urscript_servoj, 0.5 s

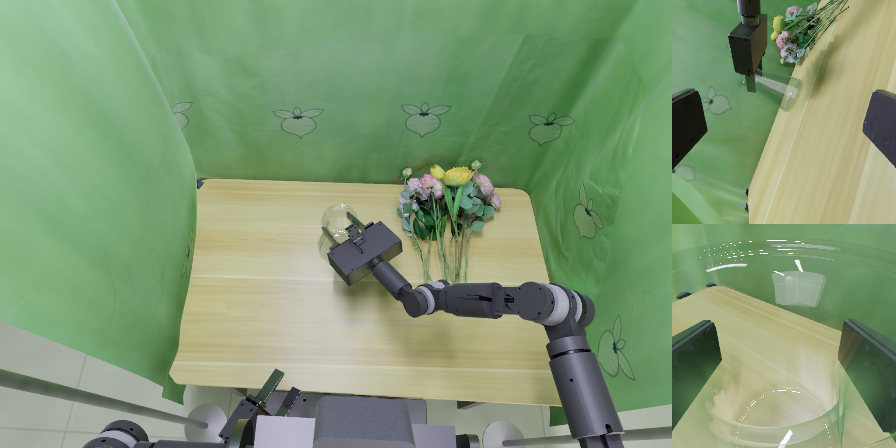R joints -6 98 121 67 -23 -41 -23, 560 45 148, 74 57 -35, 61 -80 -1, 67. L joints -35 -61 161 -119 139 51 -38, 173 141 124, 88 -46 -8, -26 -35 -90, 86. Camera 39 35 1246, 43 1 -90, 5 -100 1
servoj([-0.1072, 1.7116, 2.1045, 1.1715, -0.4055, -0.7132, -0.4097]) # right
rq_move(58) # right
servoj([-0.6084, -1.0596, 2.8084, -2.0848, 2.4261, 0.8961, -0.6682]) # left
rq_move(0) # left

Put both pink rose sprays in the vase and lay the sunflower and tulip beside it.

servoj([-0.2517, 1.7386, 2.2681, 0.9229, -0.5101, -0.5328, -0.5032]) # right
rq_move(102) # right
